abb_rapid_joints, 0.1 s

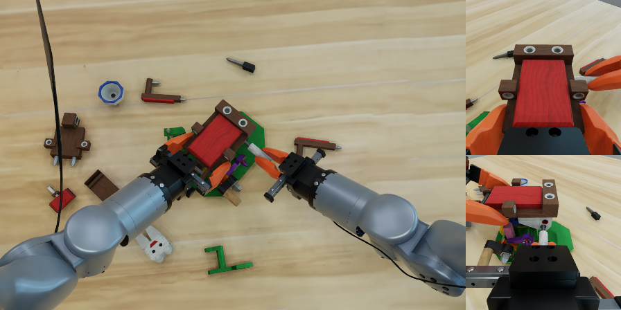R joints 46 115 -27 -57 -1 1, 340 -66 86, 62 61 -50, 70 -72 -1, 13. L joints -48 111 -38 -42 4 -2, 349 29 108, 61 -61 -51, -71 -71 0, 72. Camera 138 1 756, 30 -2 -95, -8 -100 0
T_ROB_R: MoveAbsJ [45.9,114.6,-26.9,-57.5,-1.4,1.0], vmax, fine, tool0;
T_ROB_R: g_MoveTo 12.7;
T_ROB_L: MoveAbsJ [-48.5,111.2,-38.2,-42.4,4.0,-1.7], vmax, fine, tool0;
T_ROB_L: g_MoveTo 71.9;

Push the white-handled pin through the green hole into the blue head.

T_ROB_R: MoveAbsJ [45.7,114.9,-28.1,-56.6,-1.3,0.9], vmax, fine, tool0;
T_ROB_R: g_MoveTo 0.0;
T_ROB_L: g_MoveTo 58.0;
